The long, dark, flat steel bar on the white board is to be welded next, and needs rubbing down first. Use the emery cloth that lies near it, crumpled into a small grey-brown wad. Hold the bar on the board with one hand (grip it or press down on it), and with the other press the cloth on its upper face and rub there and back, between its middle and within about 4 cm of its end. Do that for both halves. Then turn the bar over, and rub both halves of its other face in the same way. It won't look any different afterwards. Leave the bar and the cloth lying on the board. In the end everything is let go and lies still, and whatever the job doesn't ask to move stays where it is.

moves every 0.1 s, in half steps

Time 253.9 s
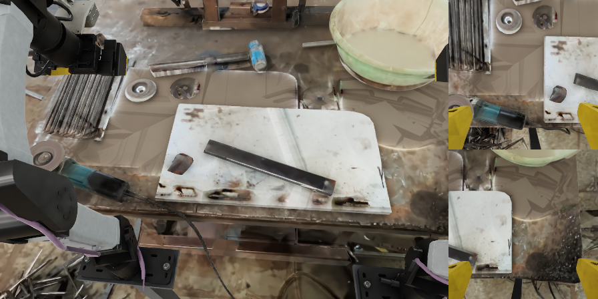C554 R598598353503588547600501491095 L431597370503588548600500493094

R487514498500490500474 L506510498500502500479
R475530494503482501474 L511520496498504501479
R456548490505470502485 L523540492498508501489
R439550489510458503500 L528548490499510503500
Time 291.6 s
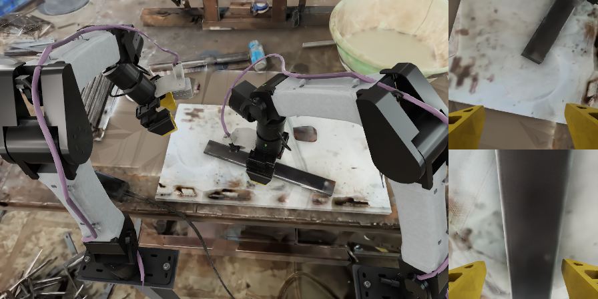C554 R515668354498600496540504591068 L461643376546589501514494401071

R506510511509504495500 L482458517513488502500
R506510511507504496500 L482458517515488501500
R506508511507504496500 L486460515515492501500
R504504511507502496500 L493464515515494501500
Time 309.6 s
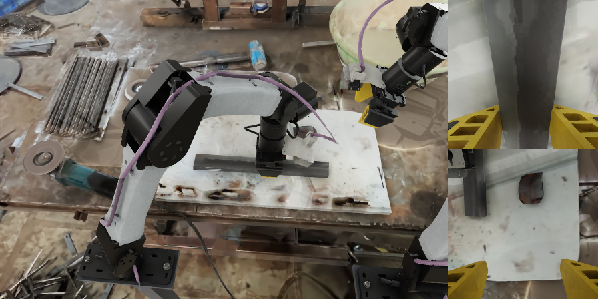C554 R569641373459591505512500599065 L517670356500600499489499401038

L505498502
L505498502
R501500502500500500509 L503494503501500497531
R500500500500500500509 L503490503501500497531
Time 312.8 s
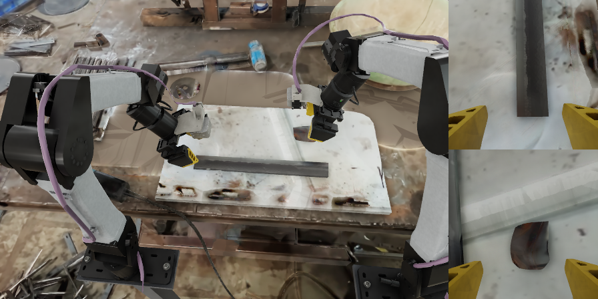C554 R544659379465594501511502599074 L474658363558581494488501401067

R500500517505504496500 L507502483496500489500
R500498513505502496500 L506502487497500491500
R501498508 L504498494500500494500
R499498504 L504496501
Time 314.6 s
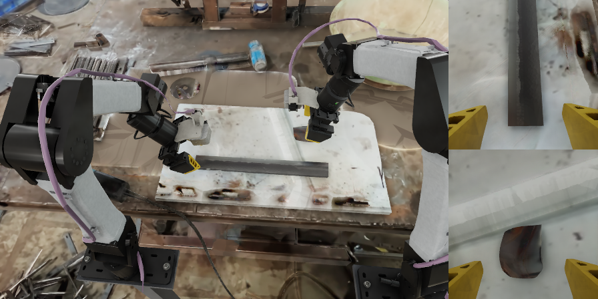C554 R543663381467594504511500599074 L475661361562578494488502401067

R500528494 L503532501
R500528494 L502534499
R499530492 L502534499
R499530490496500501500 L502532499
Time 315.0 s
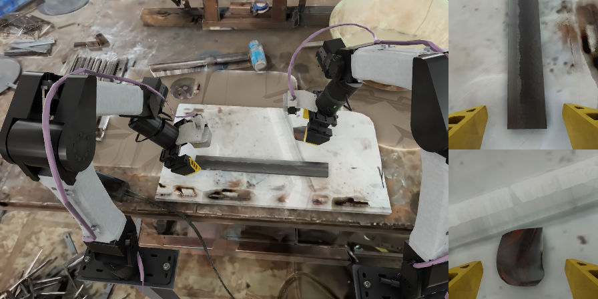C554 R543666381467594505511499599074 L475665361562578494488502401067

R499528490 L504532499
R501526491 L504528499
R501520489 L502524499
R501514489 L502518499494498502500
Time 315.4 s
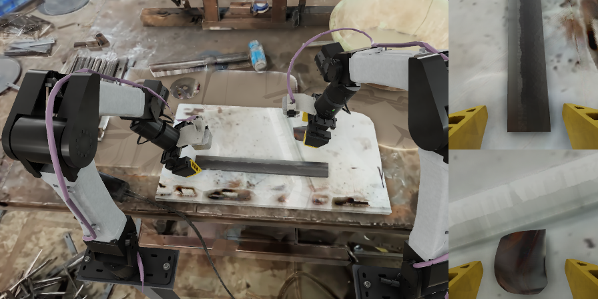C554 R543668381467594505511499599074 L475667362562578495488503401067

R501510489 L501516497494498502500
R501510489 L502516495492498503500
R500510487 L502516493492500503500
R501508489 L501512496494500502500
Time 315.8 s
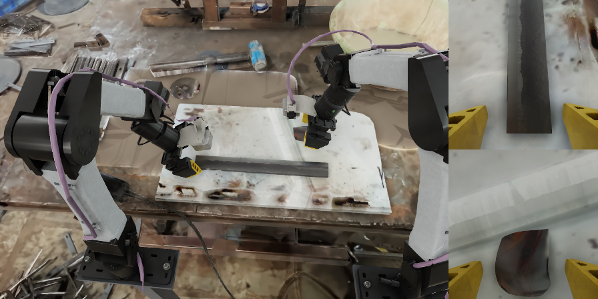C554 R543669381467594504511500599074 L475668362562578494489501401067

R500504494 L501508496
L499502498
hold
hold
hold
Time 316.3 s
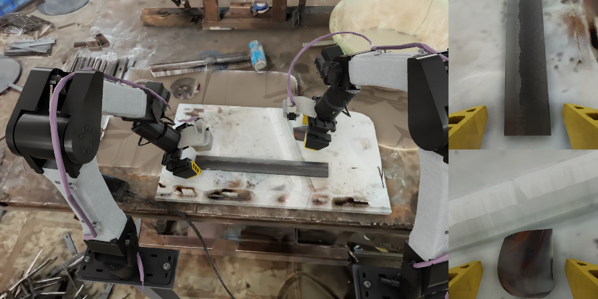C554 R543670380467594503511500599074 L475668361562578493489501401067

R500498500500500500460 L500502500498500501460
R500498500500500500460 L500502500498500501460
R500500500500500500460 L500500500498500501460
R500500500500500500460 L500500500500500500463
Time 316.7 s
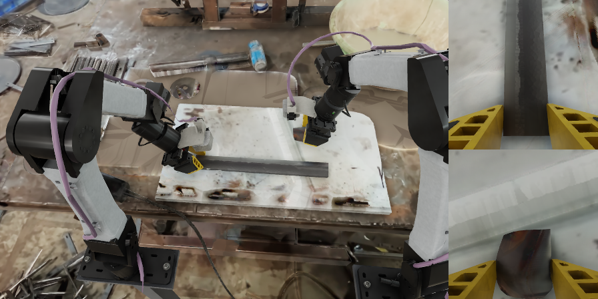C554 R543670380467594503511500599047 L475668361562578493489500401037

R500500500500500500460 L500500500500500500463
R500500500500500500460 L500500500500500500463
R501478497 L500502500
R502456493
R505430484
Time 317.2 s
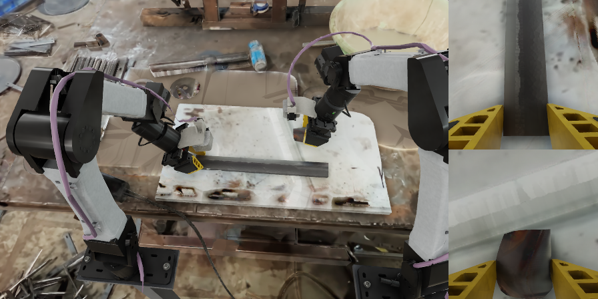C554 R543670380467594503511501599047 L475668361562578493489500401037

R506402475
R506396479506500500490
R510414463509500501490
R515444440
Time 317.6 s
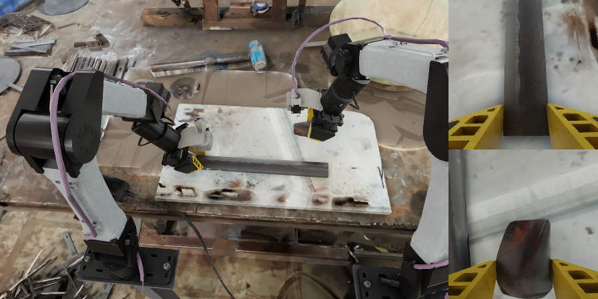C554 R544658374467594503511501599047 L475668361562578493489500401037

R519472426
R518488428
R515492444
R512494456507500502490
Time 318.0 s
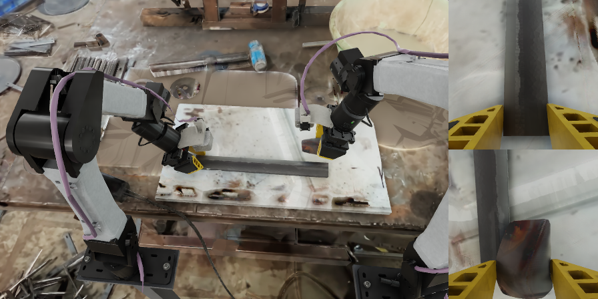C554 R547659361467595500511504599047 L475668361562578493489500401037

R508490468509500501490
R505486484511500501490
R503490490509500501490
R502494493509500501490
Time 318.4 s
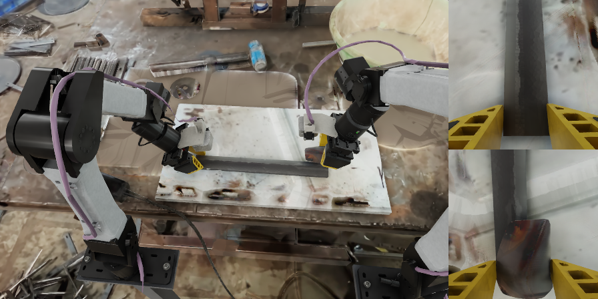C554 R548660356467595500511504599047 L475668361562578493489500401037

R502498493509500501490
R502496493509500501490
R503494497509500501490
R501494497509500501490
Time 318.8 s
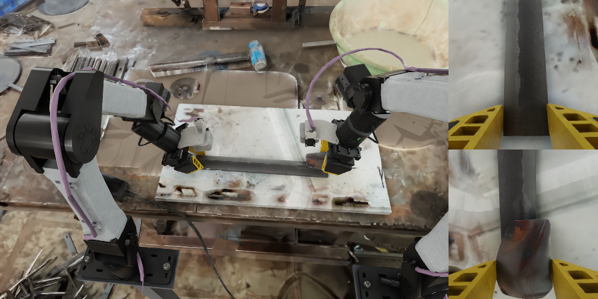C554 R549662354467595500511504599047 L475668361562578493489500401037

R501494497509500501490
R500490500509500501490
R499486504509500501490
R499482509509500501490
